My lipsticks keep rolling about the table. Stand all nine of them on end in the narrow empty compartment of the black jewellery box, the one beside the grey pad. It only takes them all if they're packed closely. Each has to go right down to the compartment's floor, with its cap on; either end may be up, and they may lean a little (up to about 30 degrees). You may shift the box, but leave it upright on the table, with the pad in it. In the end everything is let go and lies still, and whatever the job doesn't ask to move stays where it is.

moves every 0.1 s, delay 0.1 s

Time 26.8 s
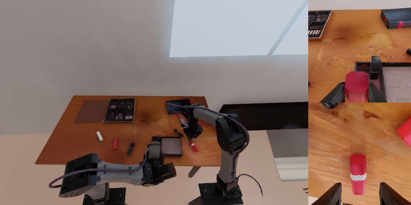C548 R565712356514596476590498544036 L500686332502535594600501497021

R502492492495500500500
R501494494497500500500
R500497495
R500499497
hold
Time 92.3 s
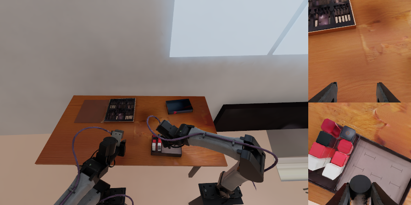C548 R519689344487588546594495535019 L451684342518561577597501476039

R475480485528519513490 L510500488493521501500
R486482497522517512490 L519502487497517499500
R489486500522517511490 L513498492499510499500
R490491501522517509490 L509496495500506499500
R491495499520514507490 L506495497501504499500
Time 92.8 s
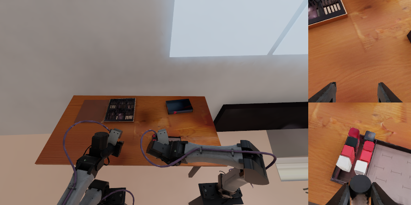C548 R511685335489572568598496521019 L452685339528568568592501462039

R489494497520513507490 L505494499502503499500
R491490501520513508490 L503493500
R491488502520513508490 L502495501
R492487502517510507490 L500496501
R494487503517510506490 L499498501
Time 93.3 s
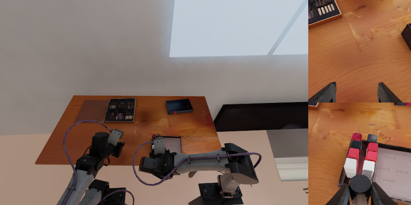C548 R507686330494559580599496511019 L454684339530567568591500459039

R496488503518510505490
R495490502519511505490
R497491502516509504490
R499491504520510504490
R501491506524512503490
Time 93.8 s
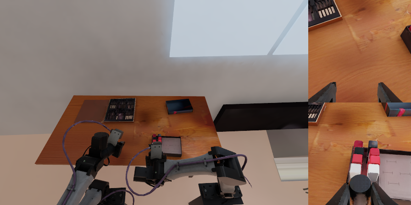C548 R504686329501547588600497500019 L454683339530566568591501459039

R500492506520509503490
R503492505515505502490
R506487505510503502490
R503486505508501502490
R502488504507501502490
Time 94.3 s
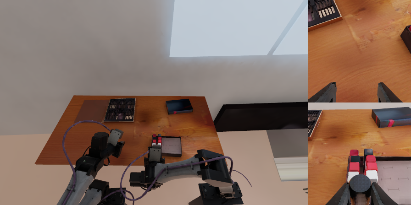C548 R504686329508536593600498492019 L454683339530566568591501459039

R500490504506500502490
R500492503505500501490
R500494502503500501490
R500497501
R501498501
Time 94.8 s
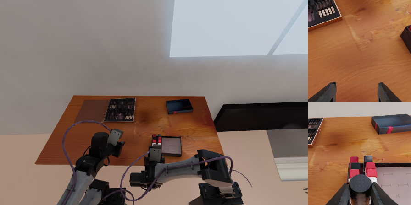C548 R504684330508530595600499492019 L454683339530566568591501459039

hold
hold
hold
R501501507
R502502515
R501505520
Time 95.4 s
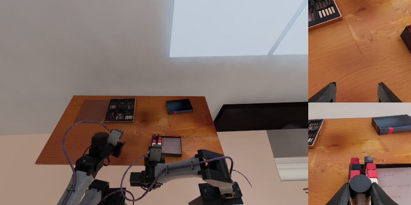C548 R505685331507530595600500492019 L454683339530566568591501459039

R500506523501500500490
R496517515
R494527508
R491534503
R490539502
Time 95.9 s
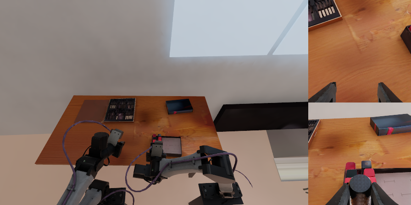C548 R506689336508529595600501492019 L454683339530566568591501459039

R492535502
R492531501500499496490
R492525501501499495490
R492524501502500494490
R491522500502500495490
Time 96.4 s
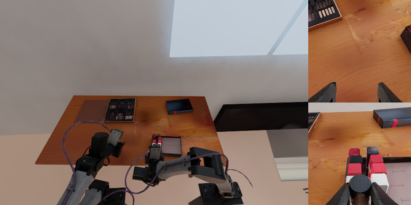C548 R504699337508529595600498492019 L454683339530566569591501459039

R491517500502500496490
R494513500502500497490
R496512500503500496490
R495514499504500494490
R494515499504499493490
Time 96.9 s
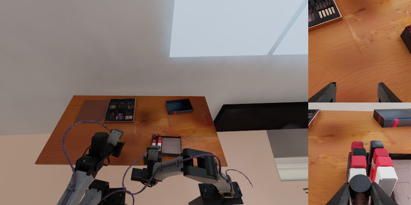C548 R502703337510525596599494491019 L454683339530566569591501459039

R495515498504499493490
R497511497503499494490
R496509498502499496490
R497508498501499497490
R498508498
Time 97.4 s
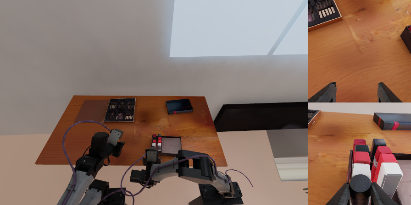C548 R501704337510522597599491491019 L454683339530566569591501459039

R498508498
R498509498
R498508499
R498505499
R498501500
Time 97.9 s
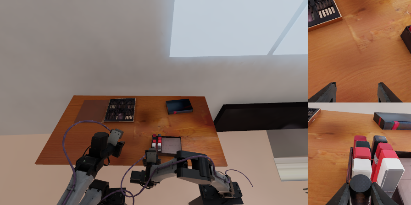C548 R501706337510521597599489492019 L454683339530566569591501459039

hold
hold
hold
hold
R500500500500500500514
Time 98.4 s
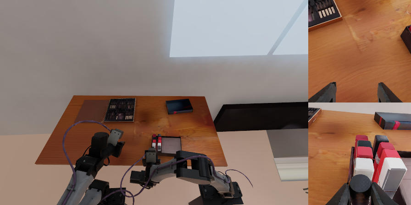C548 R501706337510521597599489492019 L454683339530566569591501459039

R500500500500500500511
R500500500500500500509
hold
hold
hold
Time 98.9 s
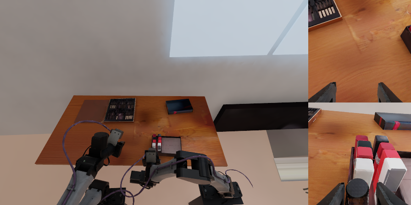C548 R501706337510521597599489492030 L454683339530566569591501459039

R500494495
R499487491
R500475485
R503467482
R508460484
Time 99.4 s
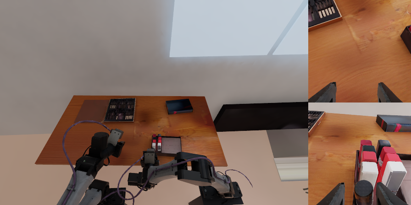C548 R498700333508521597599490494030 L454683339530566569591501459039

R511456486500502497500
R515465493496496498500
R517473497491490501500
R518479500487485503500
R504481500485482506500
